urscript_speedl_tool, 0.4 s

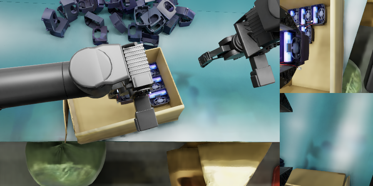R 293 659 390, -6 98 20, -96 0 -29, 107. L 15 671 283, -6 98 20, -96 0 -29, 75. Camera 850, 7 92 38, 100 -8 0

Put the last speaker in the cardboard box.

speedl(in_tool([0.000, 0.000, 0.000, 0.00, 0.00, 0.00]), a=5) # right
rq_move(0) # right
speedl(in_tool([0.003, -0.047, -0.001, 0.00, 0.00, 0.00]), a=5) # left
rq_move(160) # left
